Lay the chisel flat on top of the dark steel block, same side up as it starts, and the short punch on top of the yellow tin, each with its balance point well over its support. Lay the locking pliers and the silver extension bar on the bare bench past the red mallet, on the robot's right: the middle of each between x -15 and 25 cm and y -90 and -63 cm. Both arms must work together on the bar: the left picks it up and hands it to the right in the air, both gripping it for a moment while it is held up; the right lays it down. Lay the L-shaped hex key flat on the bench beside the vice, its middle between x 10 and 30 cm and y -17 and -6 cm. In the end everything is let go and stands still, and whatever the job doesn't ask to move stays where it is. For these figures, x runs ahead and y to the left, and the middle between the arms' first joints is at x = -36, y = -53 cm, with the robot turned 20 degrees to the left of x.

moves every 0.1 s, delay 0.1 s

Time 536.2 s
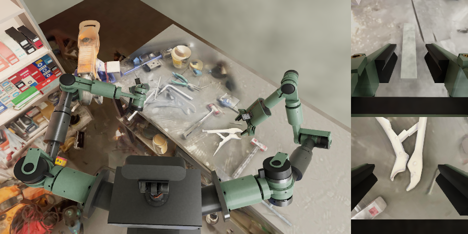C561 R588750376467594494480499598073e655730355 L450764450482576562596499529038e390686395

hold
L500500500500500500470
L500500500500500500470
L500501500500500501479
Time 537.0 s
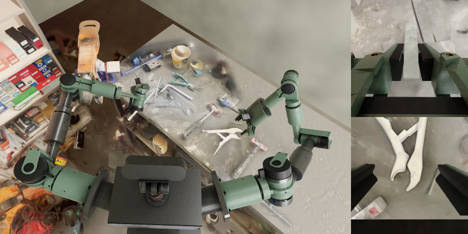C561 R588750376467594494480499598073e655730355 L451764450481576562596499529018e391686395

hold
L500488500
L500477500
L503469511500509500490
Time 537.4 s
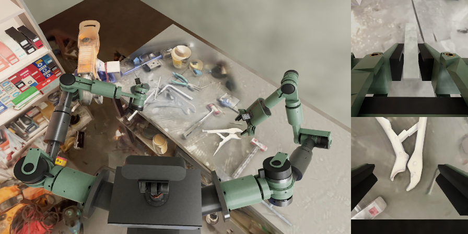C561 R588750376467594494480499598073e655730355 L450763450481577561595500530018e389684395

L506465521500517500490
L508477528501521499490
L509490532501523499490
L508497533500524500490
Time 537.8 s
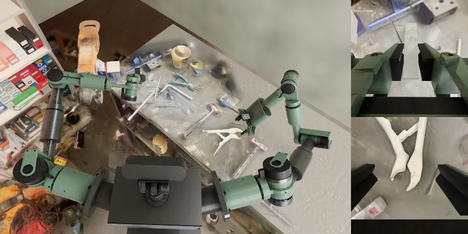C561 R588750376467594494480499598073e655730355 L454751458498576565600500503018e380678394

L507499532500524500490
L508500532500524499490
L508500532500525499490
L507500527500521499490
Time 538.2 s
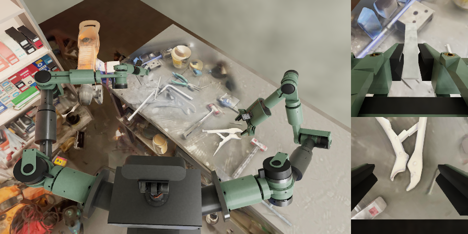C561 R588750376467594494480499598073e655730355 L459751472522576561593502464018e369679393

L506499523499517499490
L504499515499511499490
L502499508500505499490
L501501503
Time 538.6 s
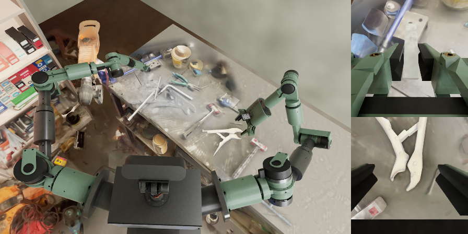C561 R588750376467594494480499598073e655730355 L460751480534577554584501445018e366680392

hold
hold
hold
hold
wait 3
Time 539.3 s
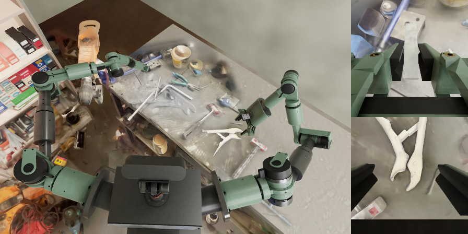C561 R588750376467594494480499598073e655730355 L461752480535577553583501444018e367680392

hold
L505501509
L509503518
L515505525499499499490
L517507530
L516508525
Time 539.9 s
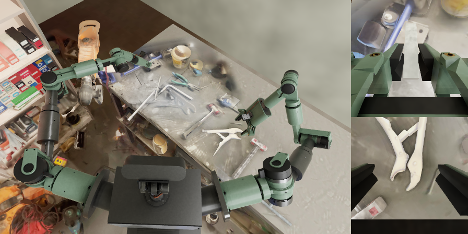C561 R588750376467594494480499598073e655730355 L465753489535577554583501444018e375682394

L513510518
L507511511
L504511505
L502509502
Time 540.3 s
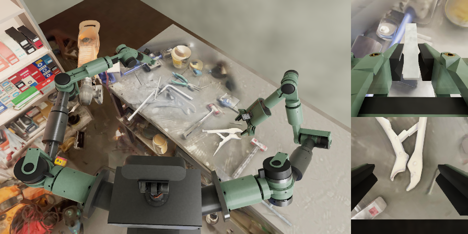C561 R588750376467594494480499598073e655730355 L470756496536577553583500444018e386685395

L501508501
L500506500
L500504500
L500502500500499500519
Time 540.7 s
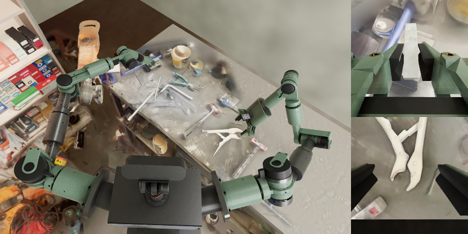C561 R588750376467594494480499598073e655730355 L470759496536577553583500444018e387687395

L500501500500499500519
L500500500500500500516
L500500500500500500506
hold
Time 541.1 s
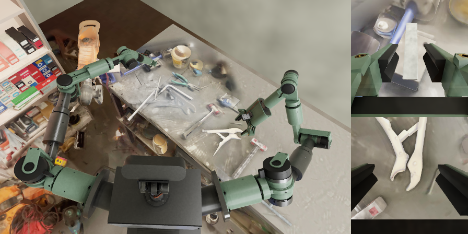C561 R588750376467594494480499598073e655730355 L470759497535577554584500445034e387687395

hold
L500490500
L500479500
L503472487497497501500
L506467475494494502500
